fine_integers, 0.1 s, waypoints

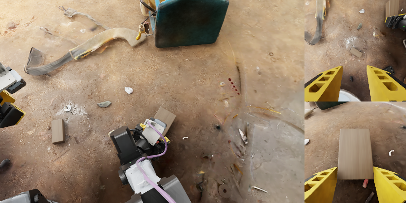R 328 -56 26, 77 -21 -61, -30 -95 -5, 69. L 234 302 245, 35 -21 -91, -49 -87 1, 48. Camera 101 -106 744, 43 12 -89, 26 -97 0
32783,-5608,2560,26992,-4453,13491,6936,23400,30207,24468,28621,-7536,6143,4778

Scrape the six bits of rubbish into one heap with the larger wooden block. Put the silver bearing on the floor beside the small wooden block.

28564,-6898,1110,27195,-4007,11942,2792,23504,30217,24484,28652,-7537,6149,4844
